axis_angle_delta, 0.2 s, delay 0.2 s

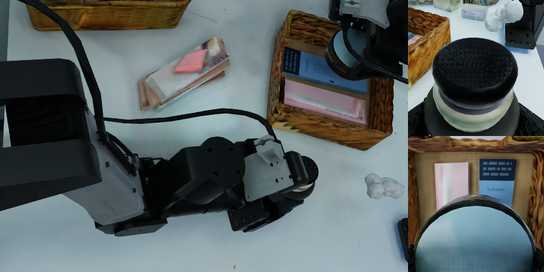R 271 -228 119, 5 19 -98, 97 -25 0, 77. L 78 -93 92, 15 -94 -29, -99 -16 0, 61. Camera -123 198 733, 37 -25 -89, -10 -97 23

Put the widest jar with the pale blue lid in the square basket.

right position: 0.1 0.0 -2.5; rotation: 0.22 -0.94 0.25 0.3; gripper: 7.2
left position: 0.0 0.0 -2.0; gripper: 5.7
